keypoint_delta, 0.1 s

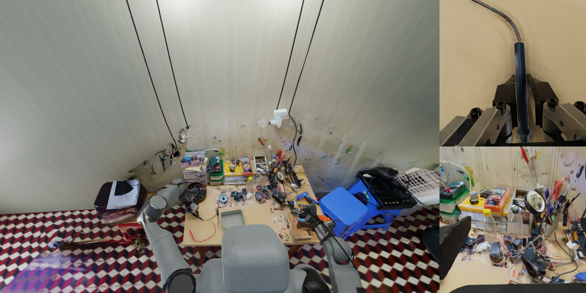R 385 985 549, -27 23 93, 96 -1 28, 100. L -203 1320 613, 32 93 -20, -55 1 -84, 11. Camera 1334, -2 71 70, 100 3 0

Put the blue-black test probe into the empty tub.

R500499500501500501501499500 L500500500505500509493500491
